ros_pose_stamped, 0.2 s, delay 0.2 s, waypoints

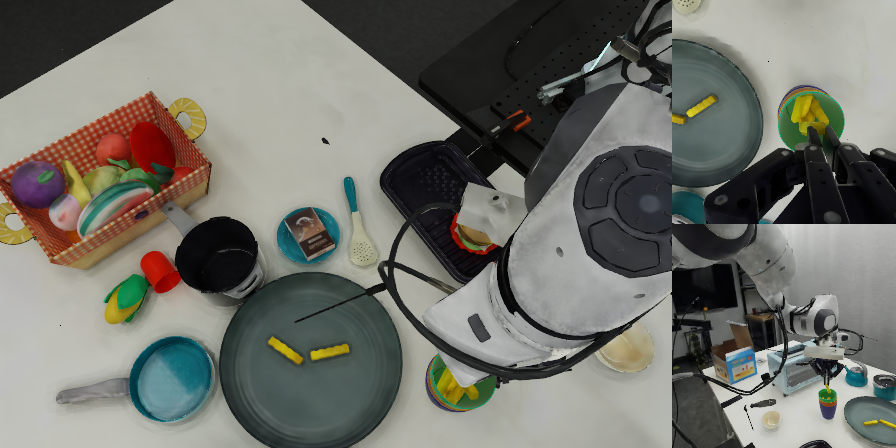R 556 127 180, -1 -1 -100, -49 87 0, 10. Camera 764 124 756, -30 -34 -89, -76 65 1
pose: {position: {x: 0.5565, y: 0.1274, z: 0.1798}, orientation: {x: 0.254, y: -0.967, z: 0.004, w: 0.008}}
gripper: {position: 0.0098}

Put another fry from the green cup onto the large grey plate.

pose: {position: {x: 0.5559, y: 0.1274, z: 0.1831}, orientation: {x: 0.256, y: -0.967, z: -0.003, w: 0.003}}
gripper: {position: 0.0001}
